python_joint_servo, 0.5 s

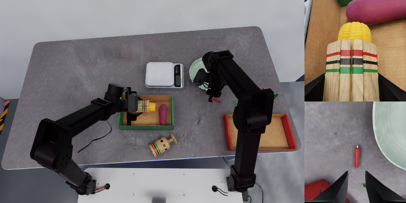R joints 9 125 103 -76 13 -51, 389 -283 61, -12 -23 -96, 88 -48 1, 23. L joints -22 102 55 -10 27 69, 348 82 45, 26 -62 -74, -94 3 -35, 58. Camera 0 -14 878, 41 4 -91, -2 -100 -5
right.servo_j([0.164, 2.184, 1.803, -1.328, 0.226, -0.888])
right.gripper.move(0.023)
left.servo_j([-0.381, 1.778, 0.961, -0.170, 0.477, 1.208])
left.gripper.move(0.058)

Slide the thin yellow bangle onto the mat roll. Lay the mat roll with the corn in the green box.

right.servo_j([0.165, 2.186, 1.796, -1.319, 0.226, -0.888])
right.gripper.move(0.021)
left.servo_j([-0.378, 1.777, 0.968, -0.183, 0.492, 1.210])
left.gripper.move(0.045)
